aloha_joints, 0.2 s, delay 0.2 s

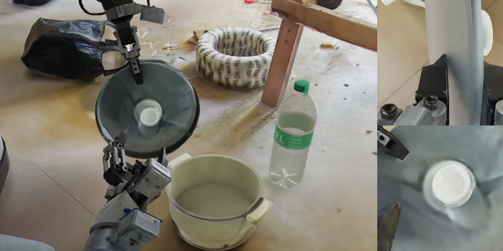R joints -62 55 3 67 58 0 -75, 370 -84 268, 27 95 12, 76 -13 -63, 75. L joints 24 -44 29 -121 -138 23 -72, 370 28 315, 19 -37 -91, 1 -93 38, 14. Camera 359 -701 721, 12 81 -57, 99 -14 0
[0.411, -0.769, 0.513, -2.109, -2.407, 0.398, -1.252, 0.14, -1.078, 0.968, 0.049, 1.165, 1.010, -0.007, -1.309, 0.73]

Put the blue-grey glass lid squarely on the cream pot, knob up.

[0.409, -0.769, 0.513, -2.108, -2.406, 0.398, -1.251, 0.00, -1.076, 0.974, 0.044, 1.170, 1.007, -0.007, -1.297, 0.69]
